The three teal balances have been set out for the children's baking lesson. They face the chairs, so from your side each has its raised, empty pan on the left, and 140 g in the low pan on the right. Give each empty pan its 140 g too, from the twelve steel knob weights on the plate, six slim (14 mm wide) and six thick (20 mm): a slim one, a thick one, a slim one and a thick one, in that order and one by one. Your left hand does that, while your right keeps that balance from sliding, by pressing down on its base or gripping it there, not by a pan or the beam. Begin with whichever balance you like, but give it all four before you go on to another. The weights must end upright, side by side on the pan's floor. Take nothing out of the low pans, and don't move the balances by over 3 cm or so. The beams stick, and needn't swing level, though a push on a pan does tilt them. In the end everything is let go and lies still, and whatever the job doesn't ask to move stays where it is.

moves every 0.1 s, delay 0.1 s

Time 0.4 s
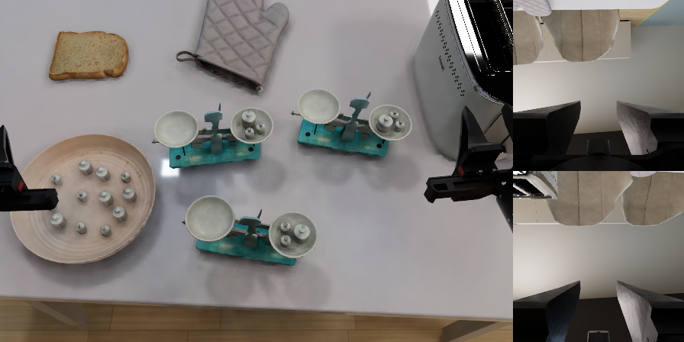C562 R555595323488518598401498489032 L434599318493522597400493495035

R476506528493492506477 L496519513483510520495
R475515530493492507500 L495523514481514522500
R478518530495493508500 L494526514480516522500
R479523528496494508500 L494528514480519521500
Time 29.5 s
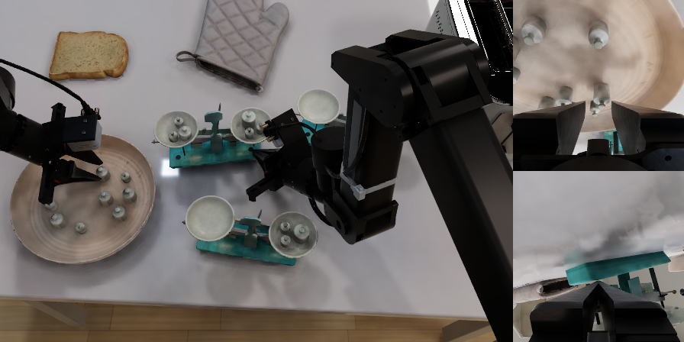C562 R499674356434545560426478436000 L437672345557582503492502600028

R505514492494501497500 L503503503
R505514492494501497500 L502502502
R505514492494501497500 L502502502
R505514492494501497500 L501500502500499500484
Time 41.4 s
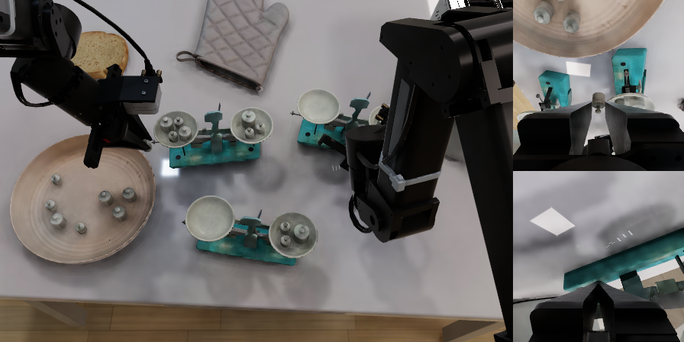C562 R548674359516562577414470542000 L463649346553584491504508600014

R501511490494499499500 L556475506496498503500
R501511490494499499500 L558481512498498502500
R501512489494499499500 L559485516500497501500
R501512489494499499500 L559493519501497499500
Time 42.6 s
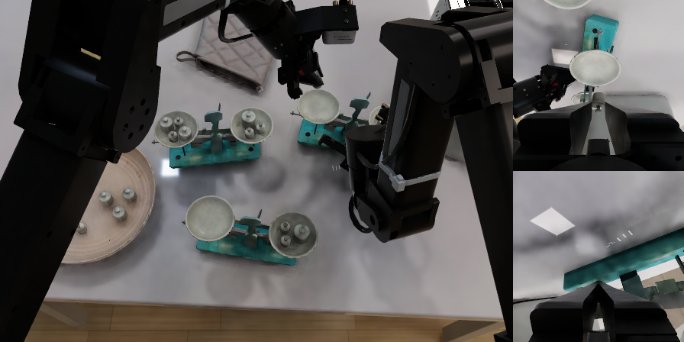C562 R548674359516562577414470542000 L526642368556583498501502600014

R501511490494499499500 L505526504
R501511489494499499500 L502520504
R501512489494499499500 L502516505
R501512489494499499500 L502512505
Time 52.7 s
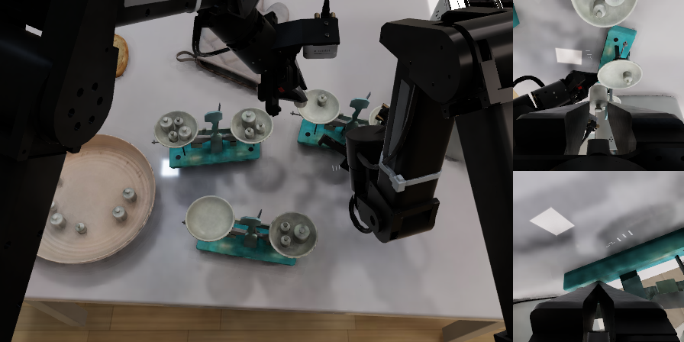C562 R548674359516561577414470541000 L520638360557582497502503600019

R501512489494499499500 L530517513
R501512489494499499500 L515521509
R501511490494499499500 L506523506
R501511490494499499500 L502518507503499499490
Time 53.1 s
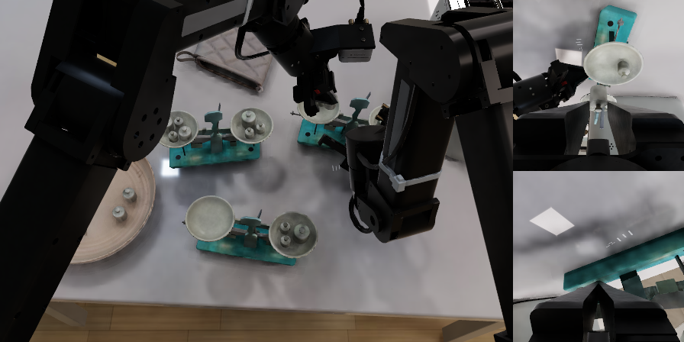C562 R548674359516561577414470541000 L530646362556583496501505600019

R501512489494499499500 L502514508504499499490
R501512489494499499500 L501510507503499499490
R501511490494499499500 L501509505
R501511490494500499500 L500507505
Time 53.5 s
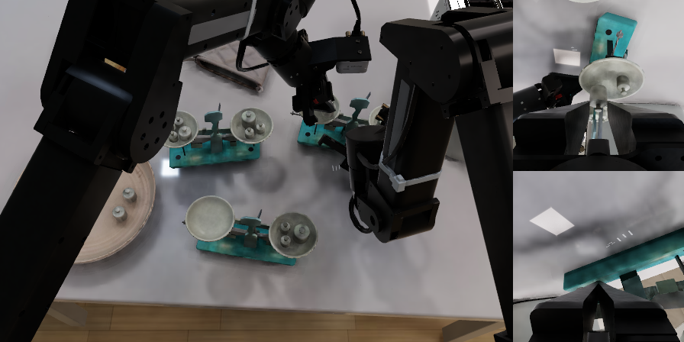C562 R548674359516561577414470541000 L530651363556583497500504600019

R501512489494499499500 L501505505
R501512489494499499500 L501503505
R501511490494499499500 L501502505
R501511489494499499500 L500501505
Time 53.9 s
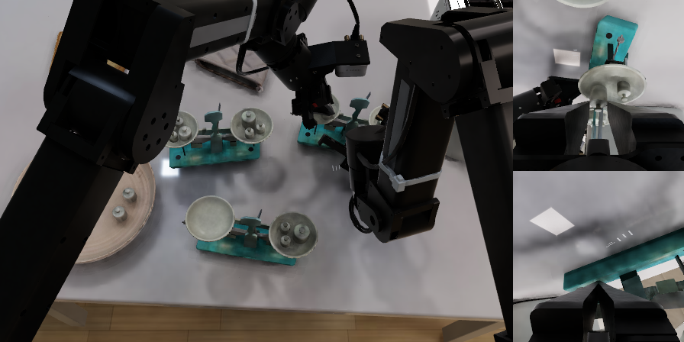C562 R548674359516561577414470541000 L530653363556583497500504600019

R501512489494499499500 L500501505
R501511490494500499500 L500501504
R501511489494499499500 L500501504
R501512489494499499500 L500500504
R501512490494499499500 L500499503
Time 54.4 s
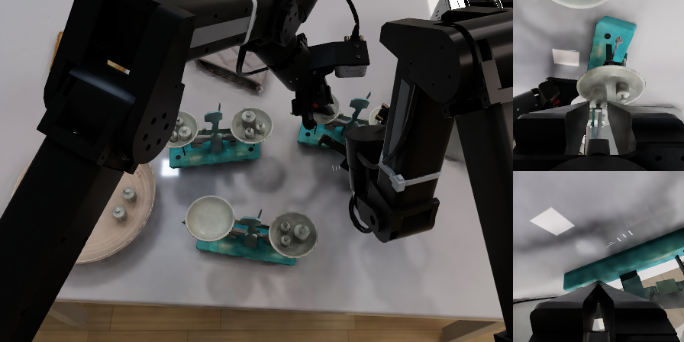C562 R548674359516562577414470541000 L530653364556583498500503600019

R501511490494499499500 L500500502
R501511489494499499500
R501511489494499499500
R501512490494499499500
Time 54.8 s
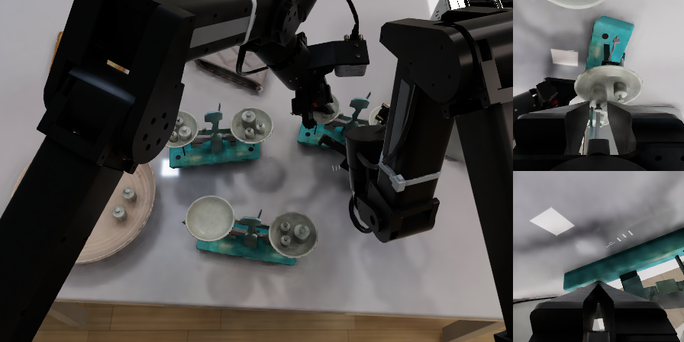C562 R548674359516561577414470541000 L530653364556583498500502600019

R501511490494499499500
R501511489494499499500 L500500501500500500514
R501512489494499499500 L500501500
R501512489494499499500 L500500500
R501511490494499499500 L499499499500500500492
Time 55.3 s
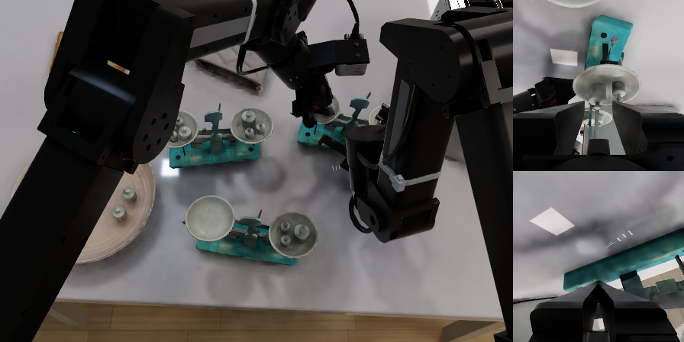C562 R548674359516561577414470541000 L531653364556583499500502600031

R501511490494499499500 L498490499500500500491
R501512489494499499500 L497481499500500500494
R501512489494499499500 L488476498
R501511490494499499500 L479479495
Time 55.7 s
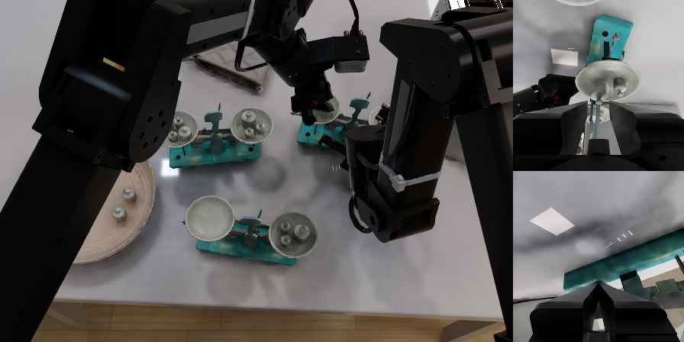C562 R548674359516561577414470541000 L529650364556583499499502600023

R501511490494500499500 L464486488499502501500
R501512489494499499500 L456487482498504502500
R501512489494499499500 L448486477497505502500
R501511489494499499500 L444485472496506502500
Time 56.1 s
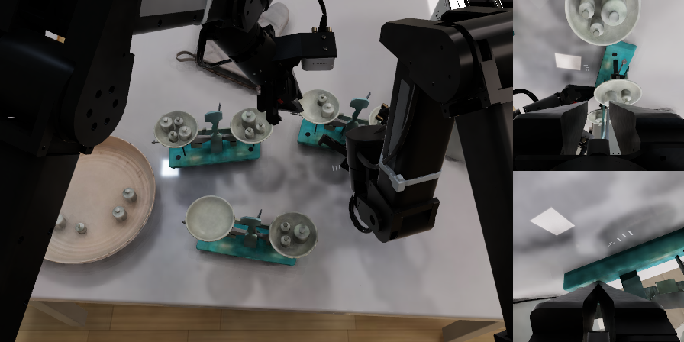C562 R548674359516562577414470541000 L515645359553584496500505600023

R501511489494499499500 L441489473496506501500
R501511490494499499500 L440492475496505500500
R501511490494499499500 L438498479498504498500
R501512489494499499500 L438502483499502496500
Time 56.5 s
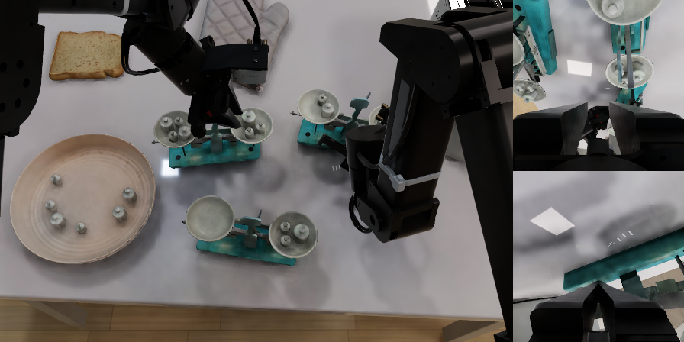C562 R548674359516561577414470541000 L491642349551585490504510599023

R501512489494499499500 L439506487501501495500
R501511490494499499500 L439507488502501495500
R501511490494499499500 L440509489504501496500
R501512489494499499500 L441510488504500497500
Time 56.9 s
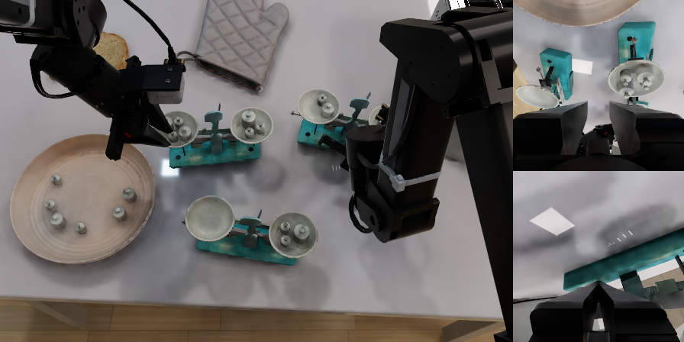C562 R548674359516561577414470541000 L466646344555583491502509600023

R501511489494499499500 L441512488504501497500
R501511489494499499500 L441514488503501497500
R501511490494500499500 L441517484502501497500
R501511490494499499500 L443517483
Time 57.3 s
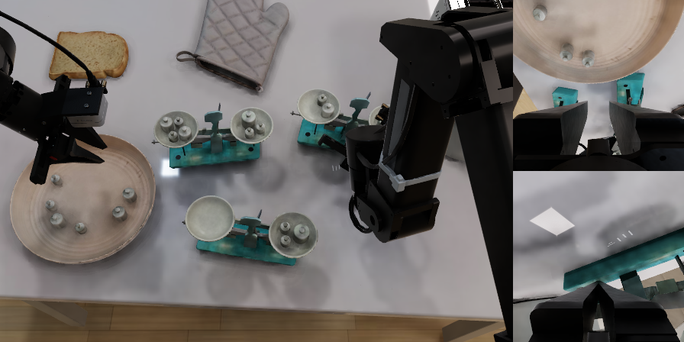C562 R548674359516562577414470541000 L438653339557582498499504600023

R501512489494499499500 L446519484501502499500
R501512489494499499500 L449520483501502500500
R501511490494499500500 L461521483
R501511490494499499500 L471521486
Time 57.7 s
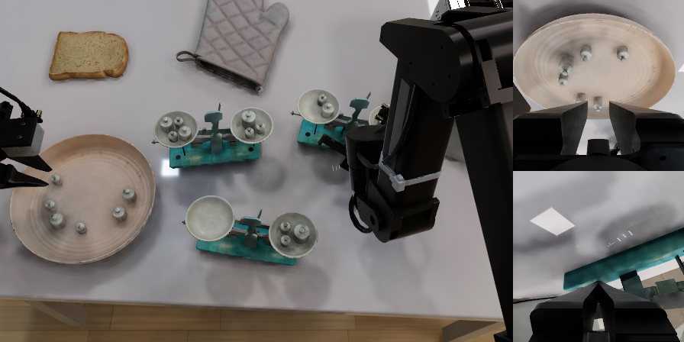C562 R548674359516562577414470541000 L420660335557582500498501600023

R501512489494499499500 L487518490
R501511490494500499500 L497514492
R501511490494500499500 L502507495
R501512489494499499500 L502502496
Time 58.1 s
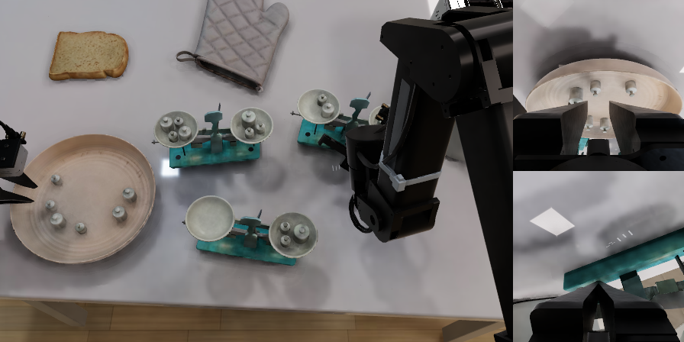C562 R548674359516562577414470541000 L414667332557582500499501600023

R501512489494499499500 L502499497
R501511490494499499500 L502498496
R501511489494499499500 L503498496
R501512489494499499500 L503499496
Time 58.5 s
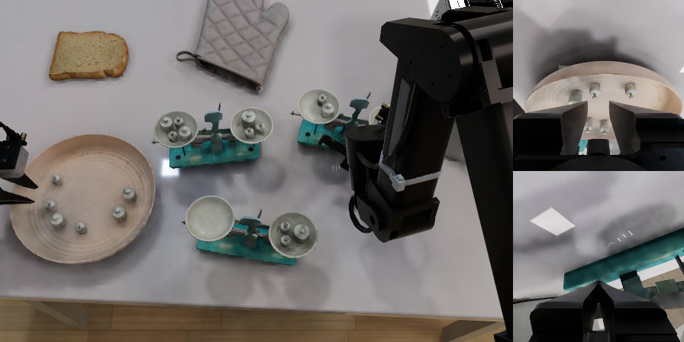C562 R548674359516562577414470542000 L414668332557582500500500600023

R501512489494499499500 L502499497
R501511490494499500500 L501499498
R501511490494499500500
R501512489494499499500
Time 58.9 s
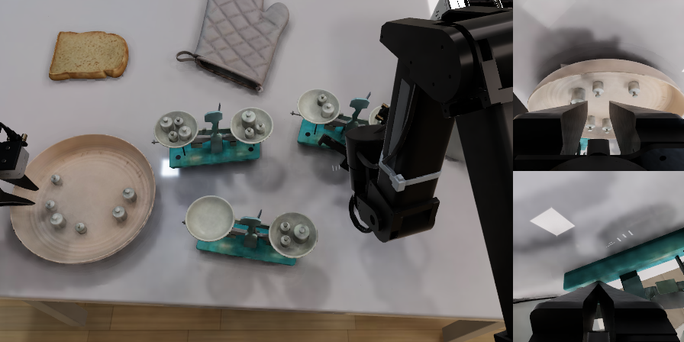C562 R548674359516562577414470541000 L415667332558582499500502600023

R501512489494500499500
R501511490494500499500
R501512489494499499500 L502504500
R501512489494499499500 L505508500
R501511490494499499500 L507513501
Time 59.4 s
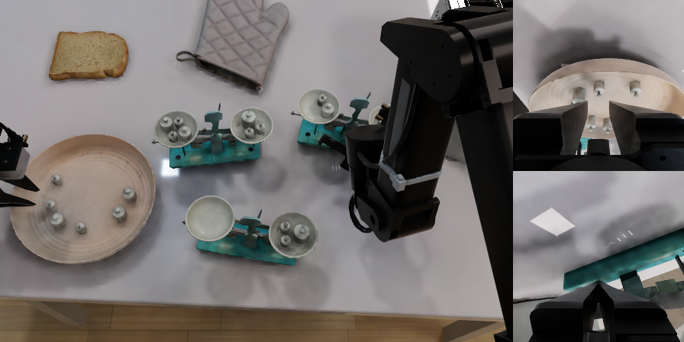C562 R548674359516562577414470541000 L415668331558582498500502600023

R501511489494499499500 L508516501
R501512489494499499500 L507514501
R501511490494499499500 L506511502
R501511490494499499500 L505508502
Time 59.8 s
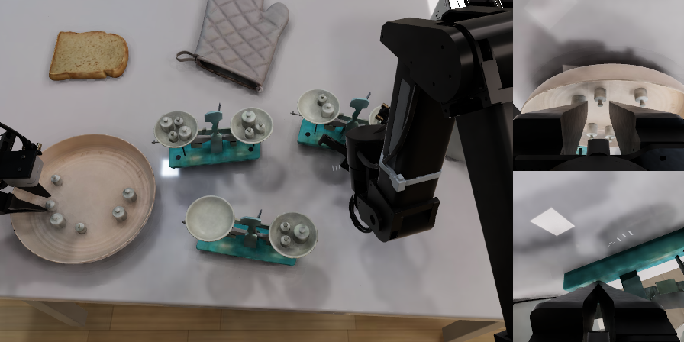C562 R548674359516562577414470541000 L418672331557582497501502600023

R501512489494500499500 L504506502
R501512489494500499500 L503503502
R501512489494499499500 L502502502
R501511490494499499500 L501501502501498499485
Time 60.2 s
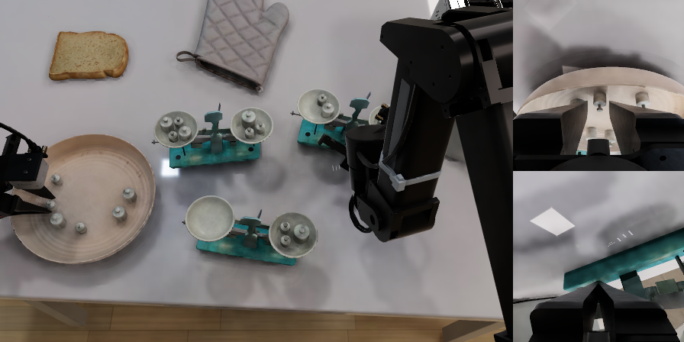C562 R548674359516562577414470542000 L418674331557582497501502600023

R501511490494499499500 L501501502501498499485
R501512489494499499500 L501500502501498499492
R501512489494499499500 L501500502501499499495
R501511490494499500500 L500500502501499499495
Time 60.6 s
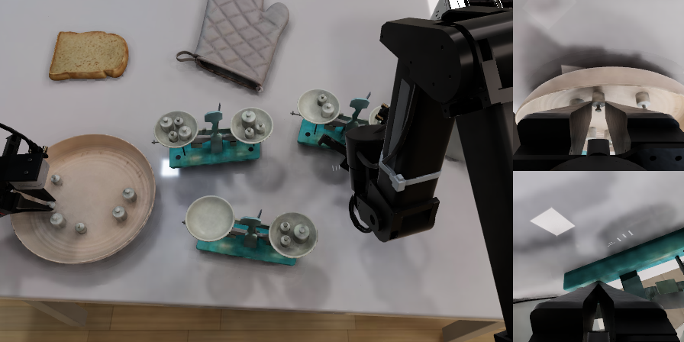C562 R548674359516562577414470542000 L419674331557582498500502600014

R501511489494499500500 L500500501501499499495
R501512489494499499500 L500500501500499500504
R501511490494500499500
R501511490494500499500
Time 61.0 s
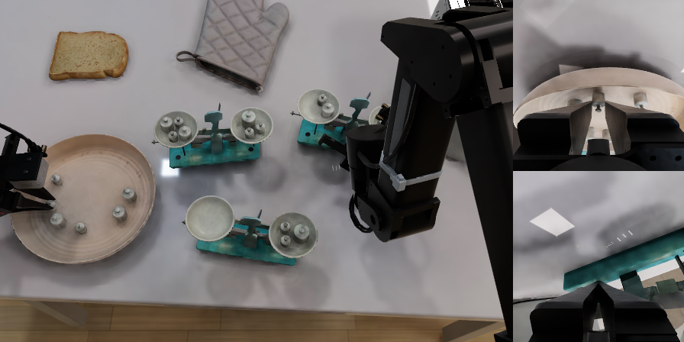C562 R548674359516562577414470541000 L419674332557582500499501600014

R501512489494499499500
R501512489494499499500
R501511490494499499500
R501511490494499499500 L500492500
R501512489494499499500 L500483499
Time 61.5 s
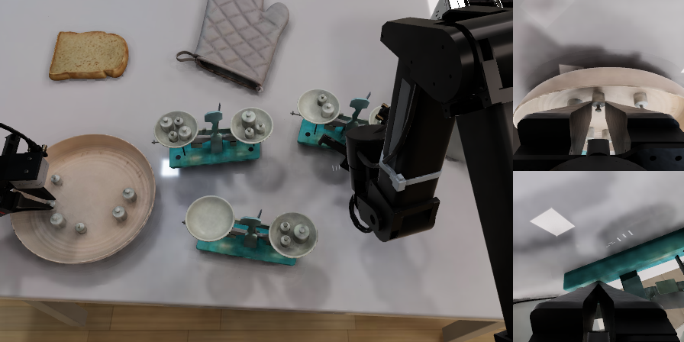C562 R548674359516562577414470541000 L419674331558582499499501600014

R501511489494499499500 L509469502
R501511490495500499500 L516461505
R501512489494500499500 L535459509
R501511490494499499500 L548461511499500498500
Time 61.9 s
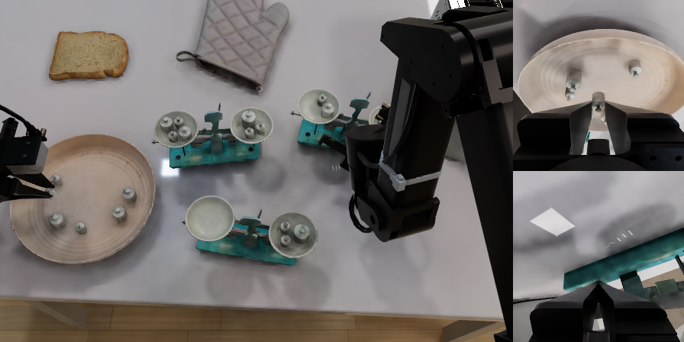C562 R548674359516562577414470541000 L423663333557582499500501600014

R501512489494499499500 L559466514
R501512489494499499500 L561469514499498498500
R501511490494499499500 L563474516499498499500
R501511489494499499500 L563476517499497499500
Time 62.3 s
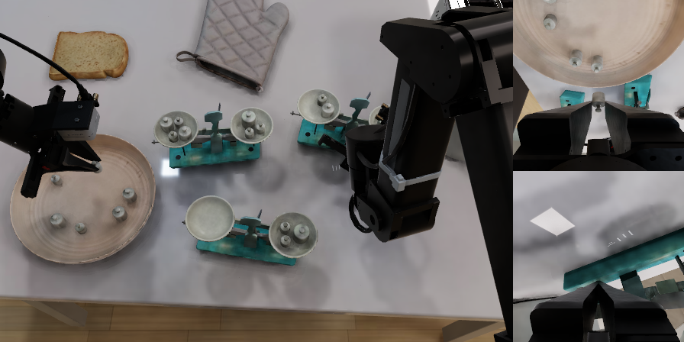C562 R548674359516562577414470542000 L445651338558582497502503600014

R501511489494499499500 L564479518498498499500
R501512489494500500500 L564479520
R501511490494500499500 L565482519499498499500
R501511489494499499500 L566484519498499499500
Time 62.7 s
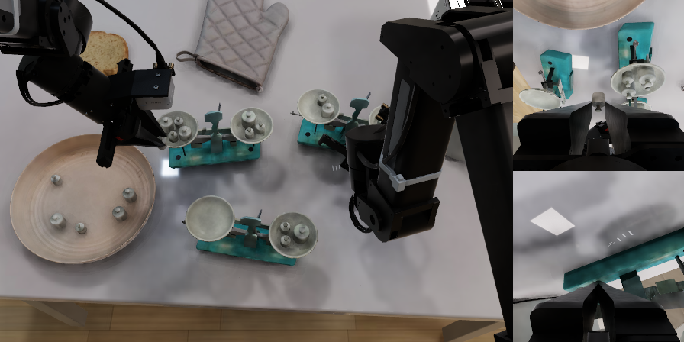C562 R548674359516562577414470542000 L473643345558581494502506600014

R501512489494499499500 L566488521
R501511490494499499500 L564493519499498501500
R501511489494499499500 L563496521502498502500
R501512489494499499500 L563497525504497502500
